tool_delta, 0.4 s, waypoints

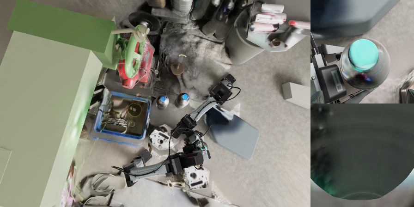R 272 1356 -85, 58 20 -79, -81 1 -59, 76. L 230 1189 -101, 59 78 19, 28 3 -96, 63. Camera 1502, 0 99 14, 100 0 0

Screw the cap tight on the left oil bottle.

R500500500500501500460 L494499488499501497501
